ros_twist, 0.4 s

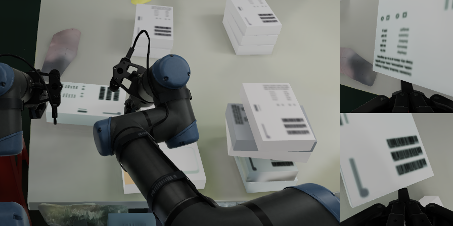R 927 -85 63, 54 24 -81, 81 -41 42, 0. L 953 137 57, 63 -25 -74, -77 -3 -64, 1. Camera 6 0 924, 71 -15 -69, -11 -99 11

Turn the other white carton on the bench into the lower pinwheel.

right_twist: {linear: {x: 0.022, y: -0.013, z: -0.017}, angular: {x: 0.00, y: 0.02, z: 0.31}}
right_gripper: {position: 0.000}
left_twist: {linear: {x: -0.048, y: -0.010, z: -0.018}, angular: {x: -0.01, y: -0.01, z: 0.31}}
left_gripper: {position: 0.000}
